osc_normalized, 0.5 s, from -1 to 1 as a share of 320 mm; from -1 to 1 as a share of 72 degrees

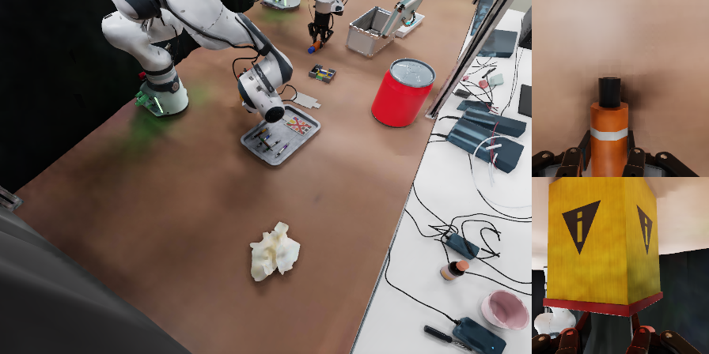R 265 -291 143, -71 68 -20, -69 -72 0, 45. L 347 212 22, 0 0 -100, 99 -15 0, 37. Camera 841 -1129 868, -29 48 -83, 86 52 0

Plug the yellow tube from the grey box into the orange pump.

[0.025, -0.022, 0.051, -0.001, 0.001, -0.001, -0.01, 0.000, 0.000, 0.000, 0.000, 0.000, 0.000, 1.00]
